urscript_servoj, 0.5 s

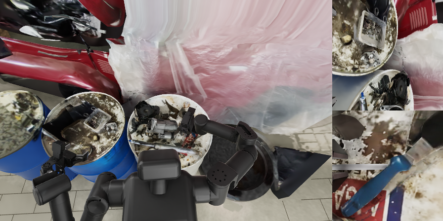R joints -70 -50 88 -105 -159 8 -78, 413 -168 13, 1 0 -100, -42 -91 0, 21. L joints 32 26 74 -154 25 71 -67, 261 424 231, 76 -31 -57, -39 -92 -3, 107. Camera -120 -28 1176, 53 -2 -85, -4 -100 -1
servoj([-1.2280, -0.8734, 1.5413, -1.8337, -2.7674, 0.1347, -1.3537]) # right
rq_move(204) # right
servoj([0.5646, 0.4533, 1.2929, -2.6796, 0.4381, 1.2432, -1.1707]) # left
rq_move(0) # left

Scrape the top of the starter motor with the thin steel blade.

servoj([-1.2293, -0.8753, 1.5417, -1.8332, -2.7698, 0.1405, -1.3557]) # right
rq_move(255) # right
